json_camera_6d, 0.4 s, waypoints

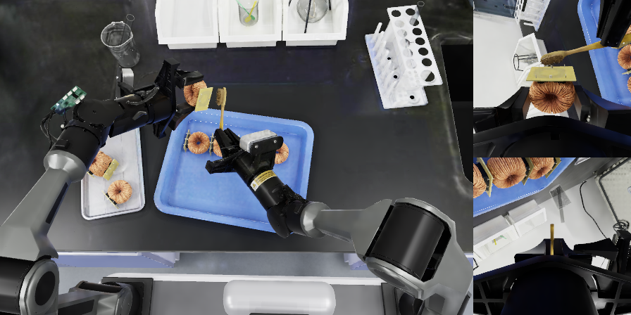R -26 -46 785, -55 -69 48, -79 22 -58, 4. L -87 -129 739, 63 -36 69, -25 74 62, 53. Camera 856, -7 -36 -93
{"right": {"position": [-0.026, -0.046, 0.785], "rotation": [-0.289, 0.693, 0.661, -0.785, 0.224, -0.577], "gripper": 0.004}, "left": {"position": [-0.087, -0.129, 0.739], "rotation": [0.731, 0.565, -0.381, -0.251, 0.743, 0.620], "gripper": 0.053}}

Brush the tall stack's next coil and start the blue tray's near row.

{"right": {"position": [-0.038, -0.043, 0.774], "rotation": [-0.297, 0.694, 0.656, -0.786, 0.212, -0.580], "gripper": 0.000}, "left": {"position": [-0.087, -0.129, 0.738], "rotation": [0.732, 0.566, -0.380, -0.251, 0.742, 0.622], "gripper": 0.013}}
